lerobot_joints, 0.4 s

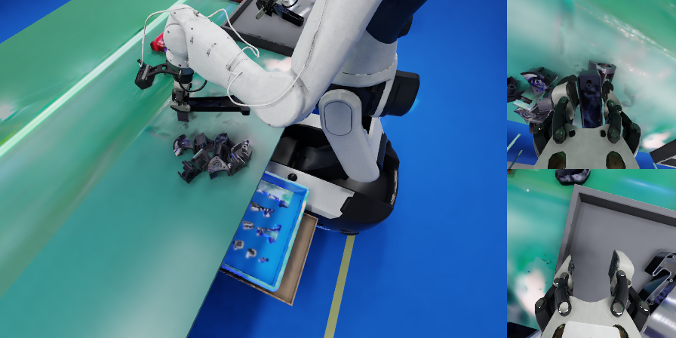R joints -99 -56 87 -116 -60 2 56, 389 -271 101, 59 17 -79, 27 -96 0, 67. L joints 71 -60 -71 -95 62 41 -83, 413 324 82, 22 11 -97, 39 -92 -2, 42. Camera -1 728 643, 15 -44 -88, -91 -40 4
{"right_j1.pos": -98.9, "right_j2.pos": -56.0, "right_j3.pos": 86.8, "right_j4.pos": -116.2, "right_j5.pos": -60.2, "right_j6.pos": 1.8, "right_j7.pos": 55.8, "right_grip.pos": 56, "left_j1.pos": 70.8, "left_j2.pos": -60.3, "left_j3.pos": -71.4, "left_j4.pos": -95.2, "left_j5.pos": 61.7, "left_j6.pos": 40.8, "left_j7.pos": -82.8, "left_grip.pos": 35}

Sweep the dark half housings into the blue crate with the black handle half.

{"right_j1.pos": -98.9, "right_j2.pos": -56.0, "right_j3.pos": 86.8, "right_j4.pos": -116.2, "right_j5.pos": -60.2, "right_j6.pos": 1.8, "right_j7.pos": 55.8, "right_grip.pos": 57, "left_j1.pos": 57.5, "left_j2.pos": -67.2, "left_j3.pos": -66.1, "left_j4.pos": -80.8, "left_j5.pos": 63.3, "left_j6.pos": 46.7, "left_j7.pos": -81.9, "left_grip.pos": 0}
